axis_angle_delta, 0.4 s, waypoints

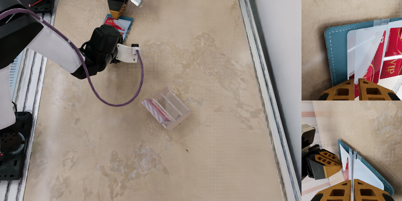R 291 53 39, 25 84 -49, -16 -46 -87, 0. L 276 179 19, -20 -65 -74, -22 -70 68, 0. Camera 382 -537 753, 2 44 -90, 100 -3 1

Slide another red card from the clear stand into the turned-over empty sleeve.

right position: 0.1 0.2 0.3; rotation: 0.65 -0.70 -0.29 1.2
left position: -0.1 0.2 -0.1; rotation: 0.82 -0.02 -0.58 0.6
